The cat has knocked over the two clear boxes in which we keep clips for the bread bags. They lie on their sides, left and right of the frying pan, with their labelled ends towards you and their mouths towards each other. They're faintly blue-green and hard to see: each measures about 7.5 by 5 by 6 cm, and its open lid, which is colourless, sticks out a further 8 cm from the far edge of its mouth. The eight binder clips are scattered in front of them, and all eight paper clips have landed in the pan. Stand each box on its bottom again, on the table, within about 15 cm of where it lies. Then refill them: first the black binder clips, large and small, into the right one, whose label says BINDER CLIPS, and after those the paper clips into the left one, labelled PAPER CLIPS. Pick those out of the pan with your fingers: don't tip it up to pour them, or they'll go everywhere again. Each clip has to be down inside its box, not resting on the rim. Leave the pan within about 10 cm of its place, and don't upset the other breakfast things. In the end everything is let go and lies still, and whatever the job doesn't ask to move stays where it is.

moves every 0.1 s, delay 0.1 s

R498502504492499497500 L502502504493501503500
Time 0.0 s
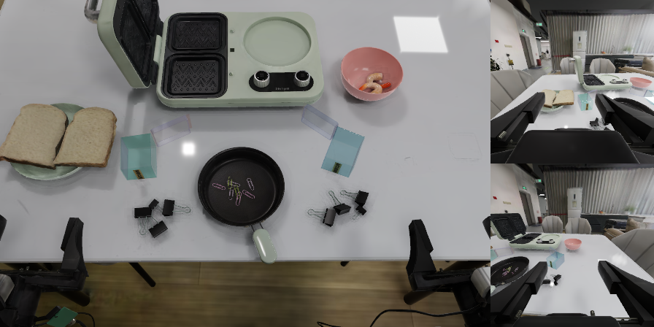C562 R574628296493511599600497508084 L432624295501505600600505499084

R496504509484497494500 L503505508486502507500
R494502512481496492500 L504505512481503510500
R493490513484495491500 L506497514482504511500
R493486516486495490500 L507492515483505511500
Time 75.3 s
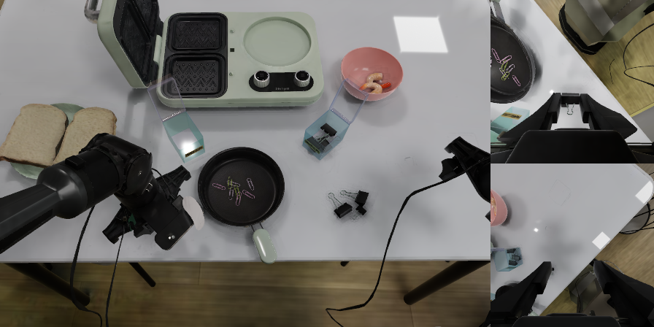C562 R589638310507597522564513424070 L467658309504600506434507425029

L532483521506485495490
L534483522505483494490
L537481525506481493490
L539480527506480492490
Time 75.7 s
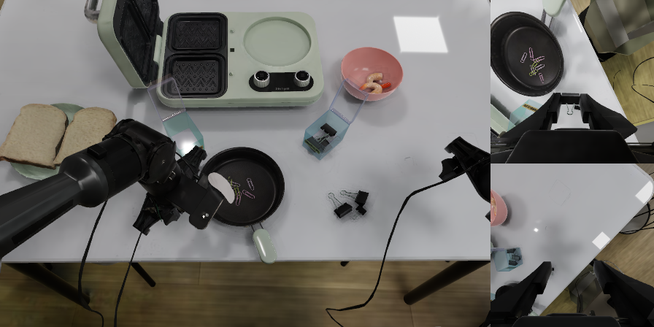C562 R589638310507597522564513424070 L477655315508599510451513414029

L539480527506480491490
L539479527506480491490
L539478526506481490490
L539476526506481489490
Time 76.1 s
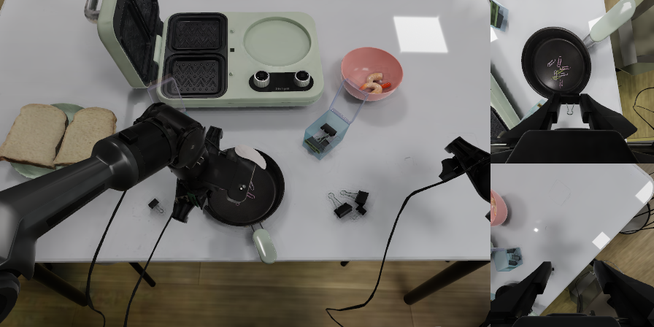C562 R589638310507597522564513424070 L488653321512598514473517405029

L538475527506481489490
L539474527505480488490
L539473526505480487490
L539471526506481487490
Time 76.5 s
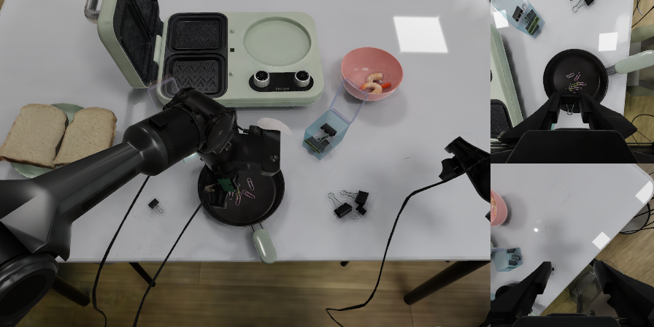C562 R589638310507597522564513424070 L499651328516597518497519402029

L539470525506481486490
L539468525506481485490
L538467526506481485490
L539465526506481484490
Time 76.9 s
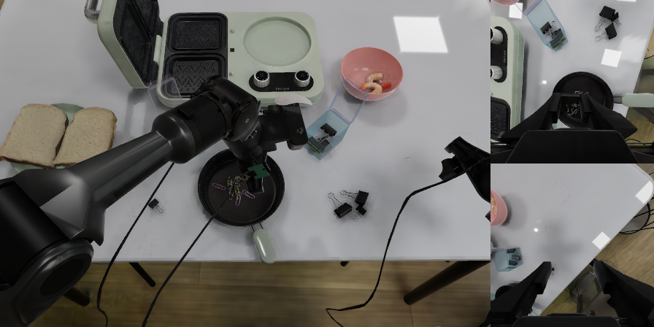C562 R589638310507597522564513424070 L510649334521595522521517404029

L539464526506482483490
L539462525506482483490
L538460525506482482490
L538458525506482482490
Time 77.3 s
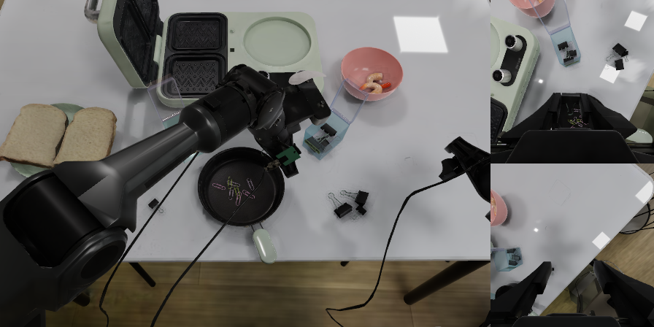C562 R589638310507597522564513424070 L520647340526593526543513411029

L528460519507488485490
L526459518507490485490
L525458518508491485490
L527456518508490485490
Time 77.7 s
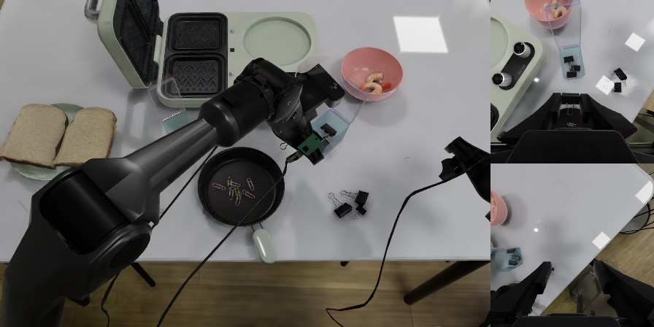C562 R589638310507597522564513424070 L526647344530591529557507418029

L522457514508493487490
L520456513509495487490
L518456513509495488490
L518455513509495488490
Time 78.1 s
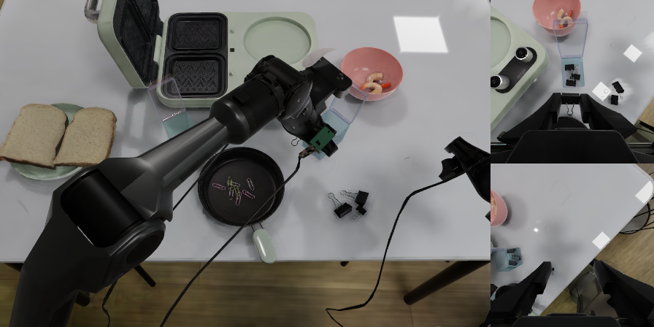C562 R589638310507597522564513424070 L530647346532590530564503423029

L518454513510496487490
L517454512510496488490
L517453513510496488490
L518451513510496487490
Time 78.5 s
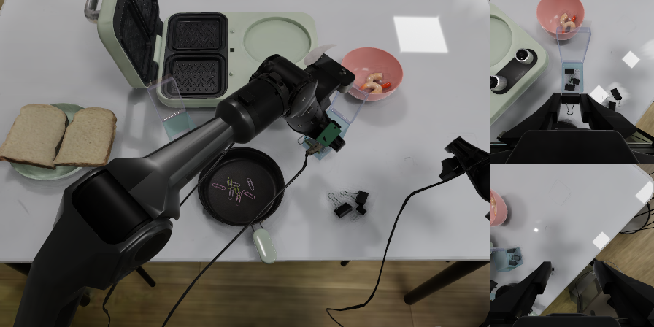C562 R589638310507597522564513424070 L533646348533589531568500427029

L515452512510498489490
L512453510511499490490
L510454508511500491490
L509454508511500491490
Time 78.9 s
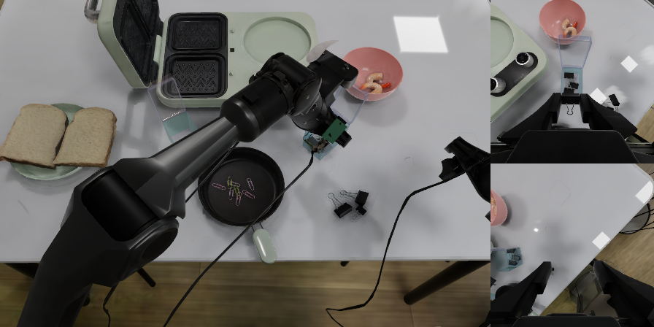C562 R589638310507597522564513424070 L535646349534588532570499429029

L509454508511501491490
L509454508511501491490
L508458508510500492490
L506468506508500494490
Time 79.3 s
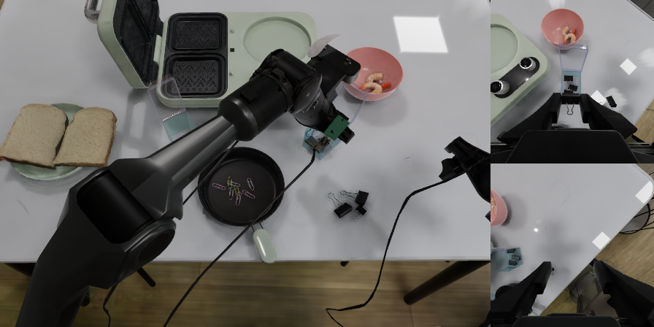C562 R589638310507597522564513424070 L536639350538585536570499429029

L504482504505500497490
L502494502
hold
hold
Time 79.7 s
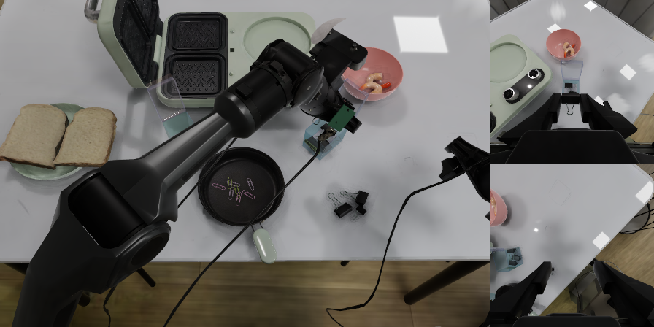C562 R589638310507597522564513424070 L537635350541582540570500428029

hold
L505512505
L510523509
L513532512
L513535512
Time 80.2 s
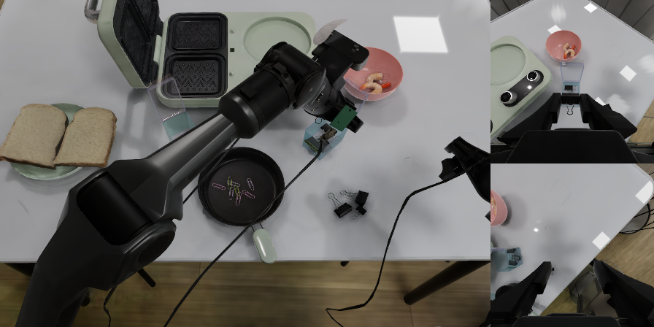C562 R589638310507597522564513424070 L540639353541582540570500429029

L509525508
L507520506
L506516505
L506514505
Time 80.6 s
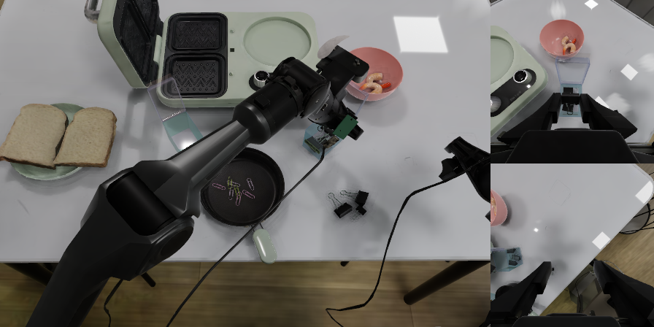C562 R589638310507597522564513424070 L542648355540582540570500429029

L505513504
L503511502
L502509501
L501508501
